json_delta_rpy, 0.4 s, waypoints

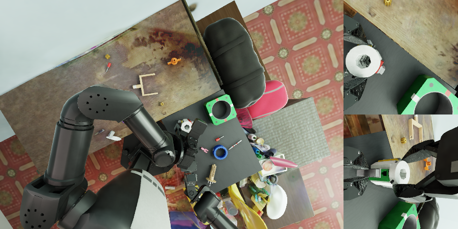R 302 -35 52, 62 59 -51, 69 -72 0, 13. L 359 17 81, 26 7 -96, 26 -97 0, 63. Camera 416 173 819, -8 -7 -99, 66 -75 0

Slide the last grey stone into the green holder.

{"right": {"position": {"x": 8.4, "y": 6.0, "z": 0.3}, "rotation": {"roll": 0.3, "pitch": -0.1, "yaw": 0.8}, "grip": 0.00}, "left": {"position": {"x": -2.1, "y": -0.5, "z": -6.0}, "rotation": {"roll": -0.2, "pitch": 0.4, "yaw": -0.2}, "grip": 0.23}}
